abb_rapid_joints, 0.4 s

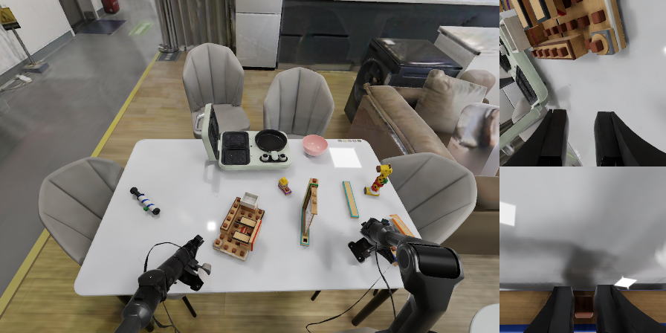R joints -10 106 -50 -53 35 -72, 326 -436 20, 17 -51 -84, 95 31 1, 13. L joints -5 63 -20 86 -17 37, 281 220 132, 75 -30 -59, -38 54 -75, 17. Camera -74 79 875, 69 -4 -73, -3 -100 2
T_ROB_R: MoveAbsJ [-9.5,105.6,-50.4,-53.5,35.4,-71.9], vmax, fine, tool0;
T_ROB_R: g_MoveTo 13.1;
T_ROB_L: MoveAbsJ [-4.6,62.8,-19.9,85.6,-17.4,37.2], vmax, fine, tool0;
T_ROB_L: g_MoveTo 17.2;

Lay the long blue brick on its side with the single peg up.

T_ROB_R: MoveAbsJ [-9.7,103.3,-52.0,-49.3,37.8,-77.1], vmax, fine, tool0;
T_ROB_R: g_MoveTo 0.0;
